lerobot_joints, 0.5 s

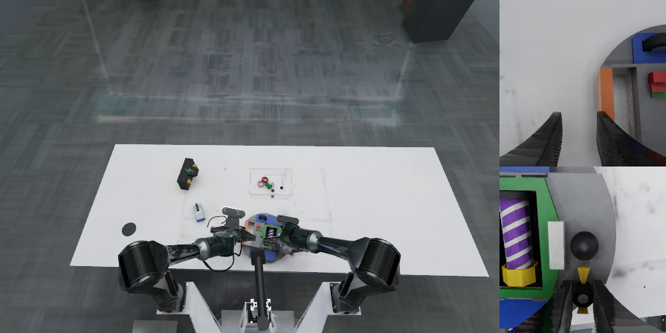R joints 58 89 -43 -7 47 71, 153 -96 62, 8 -1 -100, -18 -98 -1, 15. L joints -61 85 -38 44 33 -87, 216 82 93, 48 -9 -87, -19 -98 -1, 26. Camera -110 8 1059, 53 2 -85, 1 -100 -2
{"right_j1.pos": 57.9, "right_j2.pos": 88.8, "right_j3.pos": -43.5, "right_j4.pos": -7.0, "right_j5.pos": 46.7, "right_j6.pos": 70.6, "right_grip.pos": 15, "left_j1.pos": -61.1, "left_j2.pos": 85.4, "left_j3.pos": -38.4, "left_j4.pos": 44.2, "left_j5.pos": 33.3, "left_j6.pos": -87.2, "left_grip.pos": 27}

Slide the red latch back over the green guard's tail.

{"right_j1.pos": 57.2, "right_j2.pos": 87.6, "right_j3.pos": -44.2, "right_j4.pos": -8.2, "right_j5.pos": 47.8, "right_j6.pos": 70.2, "right_grip.pos": 31, "left_j1.pos": -61.1, "left_j2.pos": 85.4, "left_j3.pos": -38.4, "left_j4.pos": 44.2, "left_j5.pos": 33.3, "left_j6.pos": -87.2, "left_grip.pos": 26}
